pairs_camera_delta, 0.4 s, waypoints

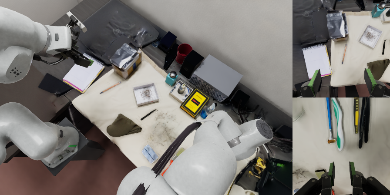R 334 262 873, -17 46 87, 64 73 -26, 33. L -247 -167 697, 30 -1 95, 72 66 -22, 87. Camera 987, 0 -33 -94

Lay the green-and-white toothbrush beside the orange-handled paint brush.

R: position x=+0 y=+8 z=+37 rotation rx=+0.2 ry=+0.0 rz=+0.1 grip=+1 | L: grip=+1
